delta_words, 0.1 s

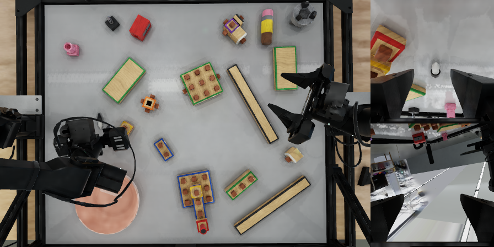R 212 543 78, -90 15 42, -44 -24 -86, 80. L -251 686 -11, -5 87 49, -99 1 -13, 48. Camera 716, -1 100 1, 100 1 0

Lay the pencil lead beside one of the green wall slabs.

L left 1 down 4 away 2 cw 1 close 19
